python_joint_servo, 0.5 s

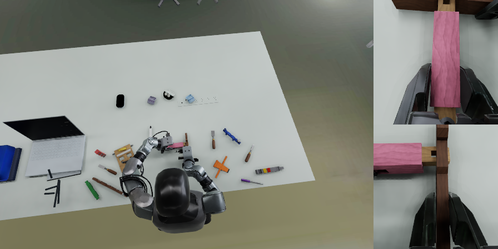R joints -22 -7 25 -20 49 55 -56, 277 -58 11, 71 -1 -71, 2 -100 3, 12. L joints -69 40 -70 36 -36 6 -53, 323 32 11, 4 -70 -72, -100 -6 1, 28. Camera 24 -35 1083, 38 -3 -93, -7 -100 0
right.servo_j([-0.384, -0.127, 0.444, -0.351, 0.859, 0.955, -0.984])
right.gripper.move(0.012)
left.servo_j([-1.207, 0.701, -1.214, 0.626, -0.628, 0.103, -0.917])
left.gripper.move(0.028)

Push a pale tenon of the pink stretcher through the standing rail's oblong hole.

right.servo_j([-0.387, -0.109, 0.455, -0.351, 0.878, 0.964, -0.958])
right.gripper.move(0.000)
left.servo_j([-1.203, 0.682, -1.223, 0.642, -0.625, 0.110, -0.928])
left.gripper.move(0.000)
